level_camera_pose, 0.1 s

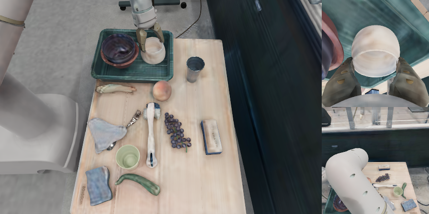R -34 689 650, 21 93 -31, 84 -1 55, 96. Camera 768, 0 89 45, 100 -1 0
R492672413521593469584499555096

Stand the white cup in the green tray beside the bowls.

R492675412521592468584500555096
